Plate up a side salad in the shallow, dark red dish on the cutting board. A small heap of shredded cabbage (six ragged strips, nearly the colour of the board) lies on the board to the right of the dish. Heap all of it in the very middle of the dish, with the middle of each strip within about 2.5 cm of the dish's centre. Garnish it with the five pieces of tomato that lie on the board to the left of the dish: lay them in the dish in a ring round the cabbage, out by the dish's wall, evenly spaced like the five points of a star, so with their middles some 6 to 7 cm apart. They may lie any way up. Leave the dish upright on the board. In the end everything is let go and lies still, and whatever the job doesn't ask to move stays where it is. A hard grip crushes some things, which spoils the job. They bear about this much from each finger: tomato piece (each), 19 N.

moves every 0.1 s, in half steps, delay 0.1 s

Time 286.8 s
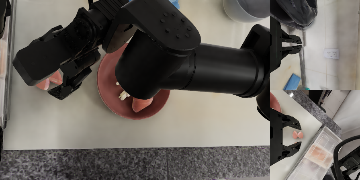C567 R507669285471594484439496579058e604602274 L483633335506528596600502493004e483624188

R503536495
R503526495
R501514498500500500495
R501506498500500500495
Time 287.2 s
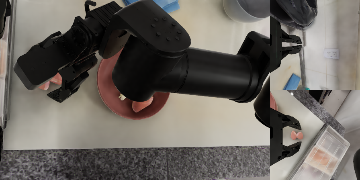C567 R507675285472594483440496580058e604604273 L483633335506528596600502493004e483624188

R501502498500500500490
R500502500500500500490
R500502500499500498490
R502502499499500498490
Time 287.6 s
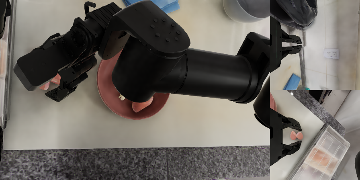C567 R507675285472594483439496580048e604604272 L483633335506528596600502493004e483624188

R500500500500500500490
R501500502500500500490
R501500502500500500490
R501500502500500500490
